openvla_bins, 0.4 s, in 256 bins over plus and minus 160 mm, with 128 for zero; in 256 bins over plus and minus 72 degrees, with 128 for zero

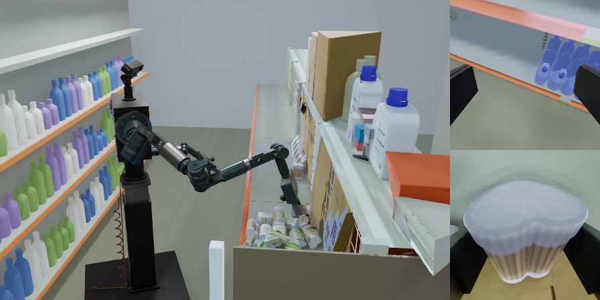R 308 249 1798, 36 89 27, 16 -34 93, 52. L -59 129 2836, 71 55 44, 30 34 -89, 80. Base. Head -31 36. Camera 885, 0 -94 -34

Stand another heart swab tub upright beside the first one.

118 82 142 140 145 129 35 128 128 128 128 128 128 255 128 128 128 128 128
